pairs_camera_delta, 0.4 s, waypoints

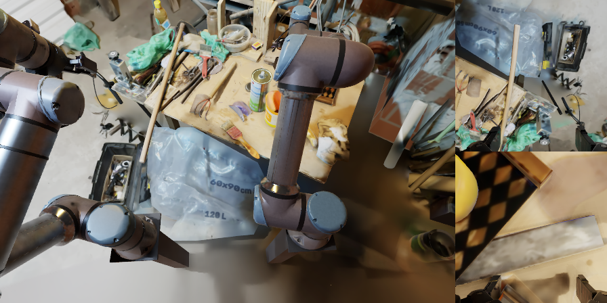R 290 -385 1270, 2 47 88, -96 26 -12, 87. L -418 -214 728, -1 0 100, -100 6 -1, 88. Camera 962, -2 -46 -89

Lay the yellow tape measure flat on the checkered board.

R: position x=+1 y=-9 z=-19 rotation rx=+0.3 ry=+0.1 rz=+0.1 grip=+1 | L: grip=+1
